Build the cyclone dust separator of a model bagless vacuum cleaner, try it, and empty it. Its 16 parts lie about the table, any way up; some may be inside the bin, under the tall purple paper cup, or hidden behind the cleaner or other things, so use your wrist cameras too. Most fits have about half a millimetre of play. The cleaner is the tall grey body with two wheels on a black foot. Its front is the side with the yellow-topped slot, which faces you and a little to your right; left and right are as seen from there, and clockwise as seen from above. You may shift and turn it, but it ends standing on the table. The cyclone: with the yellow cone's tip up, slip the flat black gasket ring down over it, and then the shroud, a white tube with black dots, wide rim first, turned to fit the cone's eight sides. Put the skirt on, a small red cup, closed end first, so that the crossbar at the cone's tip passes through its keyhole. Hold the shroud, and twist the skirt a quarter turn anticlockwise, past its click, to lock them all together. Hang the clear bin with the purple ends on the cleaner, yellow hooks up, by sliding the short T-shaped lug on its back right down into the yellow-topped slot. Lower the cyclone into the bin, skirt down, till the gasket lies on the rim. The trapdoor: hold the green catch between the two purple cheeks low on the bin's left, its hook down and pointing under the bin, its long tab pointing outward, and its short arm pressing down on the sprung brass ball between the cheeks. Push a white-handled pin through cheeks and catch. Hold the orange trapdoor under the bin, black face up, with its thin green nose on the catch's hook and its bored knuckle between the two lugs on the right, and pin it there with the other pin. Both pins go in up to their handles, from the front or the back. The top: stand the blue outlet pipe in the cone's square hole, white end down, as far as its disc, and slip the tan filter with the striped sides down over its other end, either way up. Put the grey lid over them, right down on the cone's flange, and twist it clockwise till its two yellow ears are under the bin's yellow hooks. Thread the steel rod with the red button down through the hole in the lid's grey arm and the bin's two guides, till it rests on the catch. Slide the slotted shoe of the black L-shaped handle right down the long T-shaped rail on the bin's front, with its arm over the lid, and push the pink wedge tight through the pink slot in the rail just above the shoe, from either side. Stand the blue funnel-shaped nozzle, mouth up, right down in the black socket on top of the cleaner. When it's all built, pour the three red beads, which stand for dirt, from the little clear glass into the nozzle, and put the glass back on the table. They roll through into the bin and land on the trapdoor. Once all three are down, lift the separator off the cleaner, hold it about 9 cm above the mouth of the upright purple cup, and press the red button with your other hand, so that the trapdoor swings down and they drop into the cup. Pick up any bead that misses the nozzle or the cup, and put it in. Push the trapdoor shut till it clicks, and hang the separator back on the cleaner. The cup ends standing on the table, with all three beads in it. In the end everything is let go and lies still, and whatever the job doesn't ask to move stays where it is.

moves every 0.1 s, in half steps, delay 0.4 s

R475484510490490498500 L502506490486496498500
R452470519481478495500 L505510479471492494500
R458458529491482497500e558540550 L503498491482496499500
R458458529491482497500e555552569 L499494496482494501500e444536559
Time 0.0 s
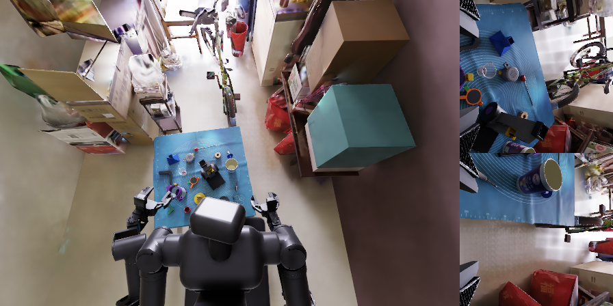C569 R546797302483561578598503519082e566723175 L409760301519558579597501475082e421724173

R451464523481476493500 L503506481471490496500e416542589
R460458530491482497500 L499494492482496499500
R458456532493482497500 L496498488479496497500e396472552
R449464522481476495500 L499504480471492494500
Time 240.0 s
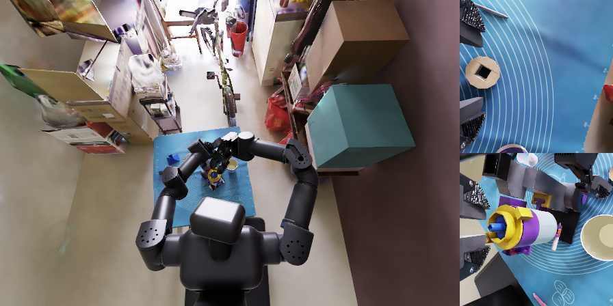C569 R479768326468588463577502437020e571685309 L476832373531594517549500413061e438726294

L500500500500500500460
L500500500500500500460
hold
hold
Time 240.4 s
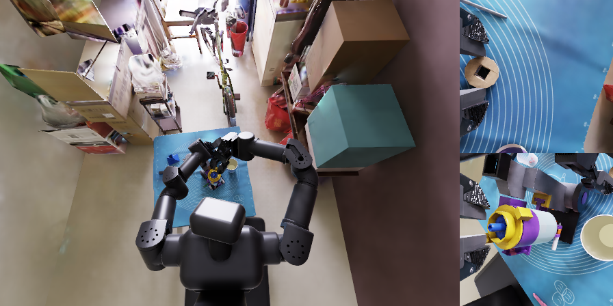C569 R479768326468588463577502437020e572686308 L477832373530594517549500413040e438725295

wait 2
R525504494487506510500 L500486500
R549510487477512520500 L500470500
R565520488471518521500 L500462502
R558516483471516523500 L501462504
R559516487473516522500 L501454504500506500490
R559518487473518520500 L500448502500510500490
R551516488474518518500 L500438498502518500490
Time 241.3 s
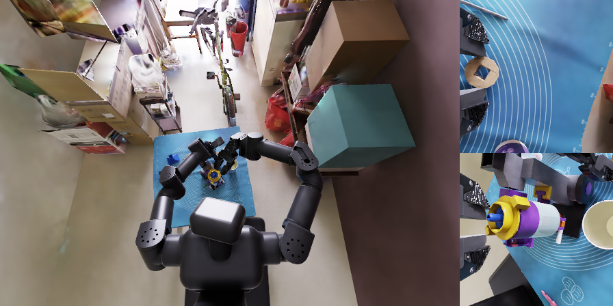C569 R486768324458580456574502433020e579690305 L476829372530594517549500413040e434725295

R543514490476518516500 L499430494502524500490
R529510492482512513500 L497444496502518502490
R527510494485510510500 L497444492502518502490
R527506494484512513500e514514484 L499438480500522502490
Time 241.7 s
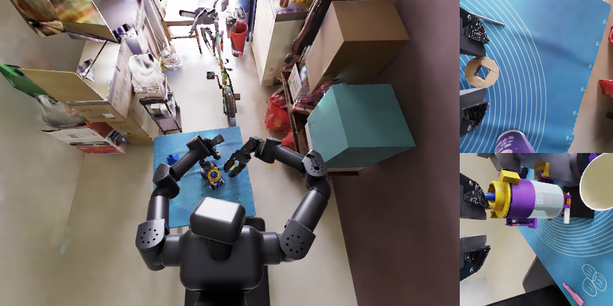C569 R497770321441562448565498424020e590698298 L477819372532594515544499410040e427723295

R533510493482514513500 L496428484502524502490
R525514492489508506500 L499456492502516502490
R521512493489508506500 L498458486502516502490
R523504493485512510500 L500446472500522500490
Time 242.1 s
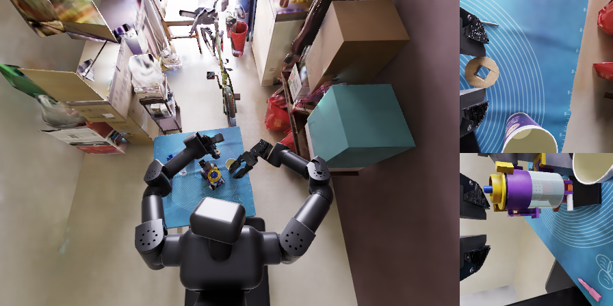C569 R503771319431548446558494419020e594703294 L477807369534594510531499405040e419718296

R533512491481514511500 L498432474502524500490
R521510493489508506500 L498458486502516502490
R518510495491510505500 L499460480502516502490
R519504495485514510500 L499448466500522500490
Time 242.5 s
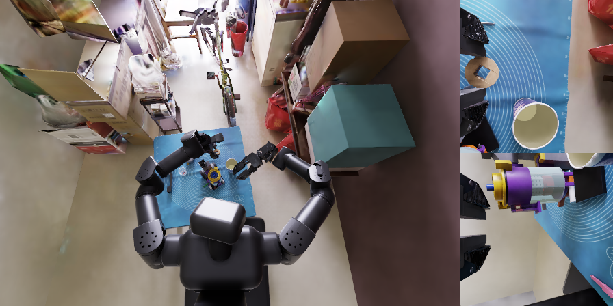C569 R508772318424538448553490416020e596706291 L477797365534594506517499402040e412713297

R527510492481514511500 L499436464502526500490
R515508494489508506500e503504493 L497460482502516502490
R516508496489510506500e505502493 L498464476502516502490e483490494
R521506495485514508500 L498454462500522500490e476486489
